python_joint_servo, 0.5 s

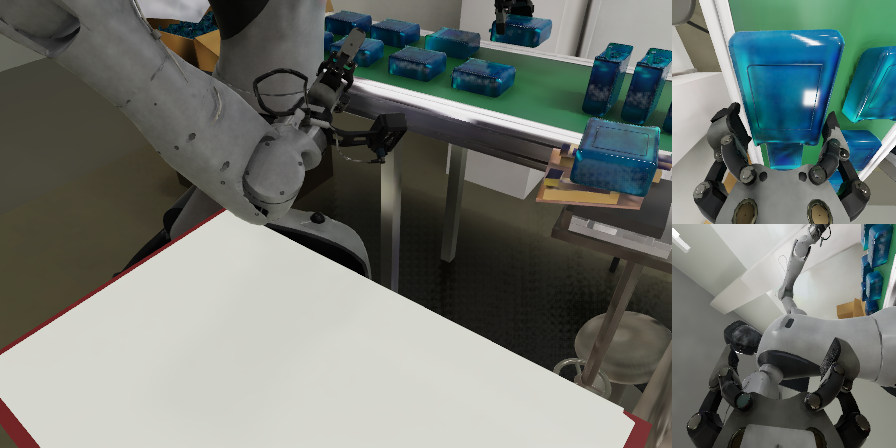R joints -80 3 30 -109 105 -35 84, 199 -221 233, 17 92 34, -43 38 -82, 119. L joints 127 39 -90 -95 -25 -11 -26, 404 441 89, 21 -8 -98, -34 -94 0, 103. Camera 437 -924 501, -29 74 -61, 94 33 -5
right.servo_j([-1.403, 0.050, 0.526, -1.909, 1.838, -0.603, 1.465])
right.gripper.move(0.119)
left.servo_j([2.219, 0.683, -1.576, -1.663, -0.428, -0.187, -0.462])
left.gripper.move(0.103)

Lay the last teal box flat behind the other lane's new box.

right.gripper.move(0.121)
left.servo_j([2.269, 0.693, -1.598, -1.642, -0.438, -0.171, -0.455])
left.gripper.move(0.063)
